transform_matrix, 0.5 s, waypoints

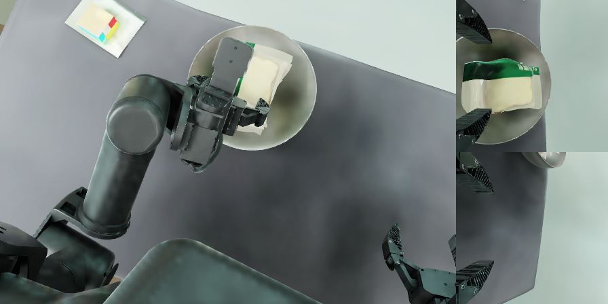R 260 -334 183, 79 12 -60, 16 -99 1, 105. L 384 102 208, 55 -2 -83, -5 -100 -1, 103. Camera 155 31 947, 15 5 -99, 34 -94 0
right matrix: 0.594 0.161 0.788 0.260 0.108 -0.987 0.120 -0.334 0.797 0.013 -0.604 0.183; gripper: 0.105
left matrix: 0.831 -0.047 0.554 0.384 -0.043 -0.999 -0.021 0.102 0.554 -0.006 -0.832 0.208; gripper: 0.103

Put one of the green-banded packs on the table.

right matrix: 0.594 0.161 0.788 0.259 0.109 -0.987 0.119 -0.344 0.797 0.015 -0.604 0.183
left matrix: 0.832 -0.049 0.552 0.401 -0.043 -0.999 -0.025 0.084 0.553 -0.003 -0.833 0.210; gripper: 0.100
